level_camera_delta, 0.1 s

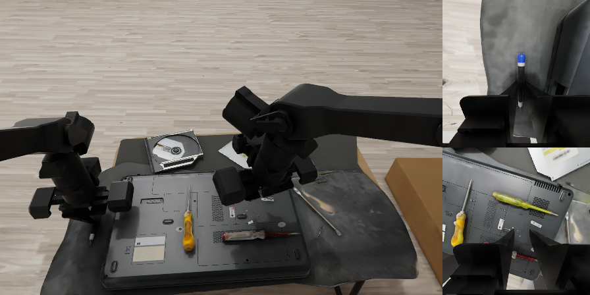R 72 496 377, -13 98 16, 93 6 36, 26. L -268 567 368, 2 100 2, 100 -2 9, 9. Camera 583, 0 70 72, 100 0 0

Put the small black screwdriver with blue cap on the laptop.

R571508526503486495501 L499501500500500501491
